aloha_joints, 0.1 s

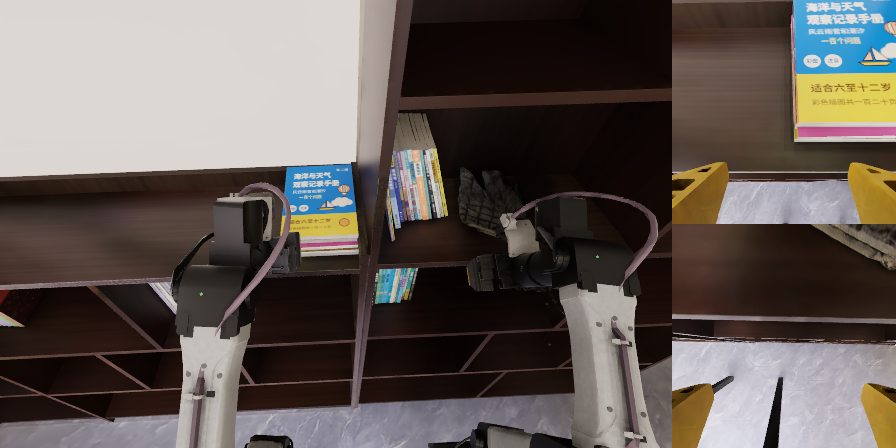R joints -12 76 98 -83 -6 -11, 278 -257 31, 49 1 -87, 3 -100 0, 94. L joints -5 74 105 -71 -4 -3, 310 200 120, 78 0 -63, 0 -100 0, 74. Camera -69 74 597, 66 -1 -75, -4 -100 -3
[-0.094, 1.292, 1.840, -1.237, -0.064, -0.060, 0.79, -0.203, 1.332, 1.706, -1.444, -0.102, -0.197, 1.00]

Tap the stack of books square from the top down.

done
